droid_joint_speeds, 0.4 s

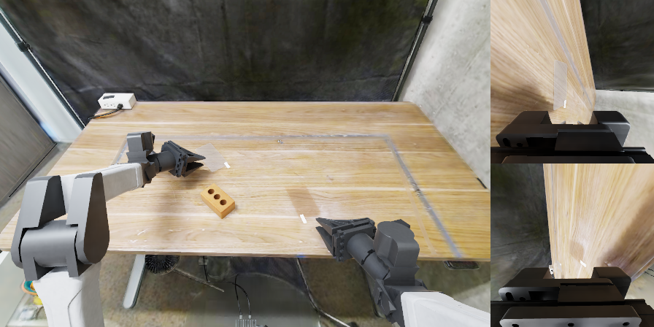R joints 0 81 18 35 -13 84, 346 -168 72, 87 23 -44, -43 -10 -90, 24. L joints 5 130 89 7 38 -62, 566 166 77, 71 -55 -44, 29 -34 90, 24. Camera 47 11 622, 68 2 -73, 1 -100 -1

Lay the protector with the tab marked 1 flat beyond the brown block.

done
